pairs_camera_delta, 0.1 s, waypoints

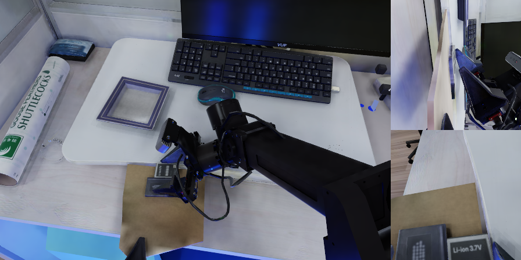R -69 94 607, -85 34 39, 10 -62 77, 80. L -97 207 522, 13 -70 71, 2 -71 -70, 4. Camera 559, 0 -60 -80

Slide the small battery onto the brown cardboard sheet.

R: position x=-3 y=+17 z=-11 rotation rx=-1.6 ry=+0.5 rz=-0.8 grip=+1 | L: position x=+0 y=+0 z=+0 rotation rx=+0.1 ry=+0.2 rz=-0.5 grip=-4
